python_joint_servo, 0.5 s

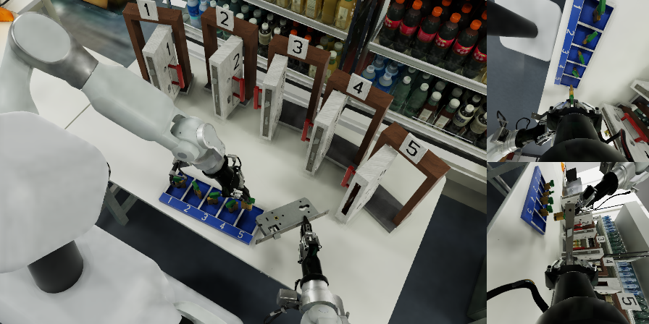R joints -95 -1 9 112 -20 2 37, 437 -273 134, 83 51 -22, 25 1 97, 20. L joints 126 75 -79 -107 67 -24 4, 416 -111 139, 15 -45 -88, 94 33 -1, 9. Camera -13 -343 1179, 44 25 -86, 50 -87 0
right.servo_j([-1.657, -0.011, 0.158, 1.961, -0.349, 0.030, 0.642])
right.gripper.move(0.020)
left.servo_j([2.191, 1.305, -1.387, -1.861, 1.162, -0.412, 0.067])
left.gripper.move(0.009)

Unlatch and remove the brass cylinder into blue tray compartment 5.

right.servo_j([-1.678, 0.057, 0.147, 1.993, -0.060, 0.100, 0.683])
right.gripper.move(0.000)
left.servo_j([2.276, 1.317, -1.411, -1.829, 1.201, -0.417, 0.105])
left.gripper.move(0.000)
